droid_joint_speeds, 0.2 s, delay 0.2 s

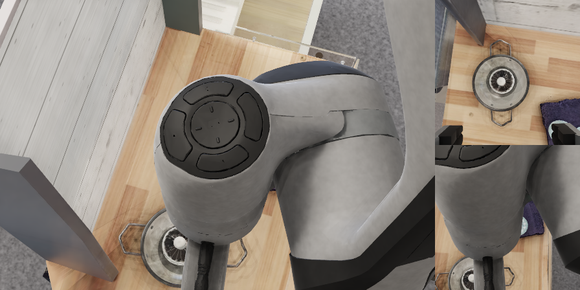R joints 44 -4 -25 -172 -8 168 64, 286 116 117, 0 0 -100, 15 -99 0, 78. Camera 239 263 804, 9 -32 -94, -96 -29 0

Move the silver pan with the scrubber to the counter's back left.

[-0.02, 0.01, 0.00, 0.00, -0.04, 0.02, 0.02, 0.00]
